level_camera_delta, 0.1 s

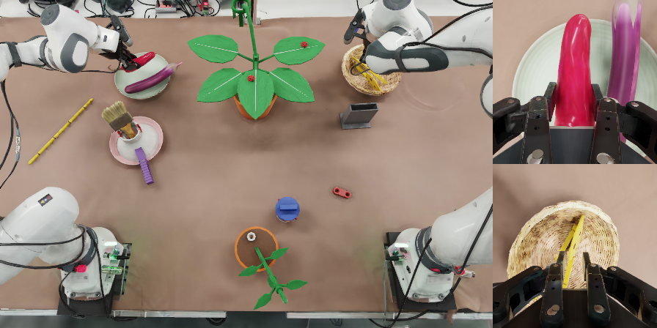R 440 920 773, 17 94 29, 47 -34 82, 24. L -439 957 776, 34 90 28, 51 7 -86, 36. Camera 1053, -1 94 35, 100 1 0

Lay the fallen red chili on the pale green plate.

R500500500500500500499 L501524498501503502464
